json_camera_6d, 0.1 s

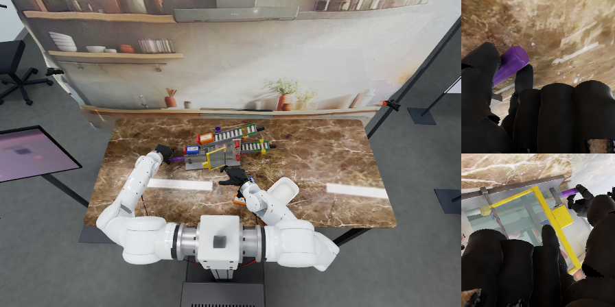R -41 122 1250, -94 14 31, -7 83 -56, 47, tips -5 -111 212, 8 -175 198, -24 -127 100, -12 -128 91, 9 -120 81. L -355 31 1425, 18 50 85, -7 -85 52, 22, tips -27 121 204, -8 141 184, -28 125 101, -16 123 93, 2 118 87. Camera 1264, 0 -53 -85
{"right": {"position": [-0.041, 0.122, 1.250], "rotation": [0.332, 0.546, 0.769, -0.066, 0.827, -0.559], "gripper": 0.047, "thumb": [-0.005, -0.111, 0.212], "index": [0.008, -0.175, 0.198], "middle": [-0.024, -0.127, 0.100], "ring": [-0.012, -0.128, 0.091], "little": [0.009, -0.120, 0.081]}, "left": {"position": [-0.355, 0.031, 1.425], "rotation": [-0.981, 0.153, 0.117, -0.070, -0.850, 0.522], "gripper": 0.022, "thumb": [-0.027, 0.121, 0.204], "index": [-0.008, 0.141, 0.184], "middle": [-0.028, 0.125, 0.101], "ring": [-0.016, 0.123, 0.093], "little": [0.002, 0.118, 0.087]}}

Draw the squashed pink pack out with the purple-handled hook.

{"right": {"position": [-0.041, 0.122, 1.250], "rotation": [0.333, 0.546, 0.769, -0.065, 0.827, -0.559], "gripper": 0.049, "thumb": [-0.004, -0.111, 0.212], "index": [0.008, -0.174, 0.198], "middle": [-0.024, -0.127, 0.100], "ring": [-0.012, -0.128, 0.091], "little": [0.009, -0.120, 0.081]}, "left": {"position": [-0.347, 0.029, 1.419], "rotation": [-0.991, 0.122, 0.057, -0.075, -0.848, 0.525], "gripper": 0.000, "thumb": [-0.027, 0.122, 0.204], "index": [-0.008, 0.141, 0.184], "middle": [-0.028, 0.125, 0.101], "ring": [-0.016, 0.123, 0.093], "little": [0.002, 0.118, 0.086]}}
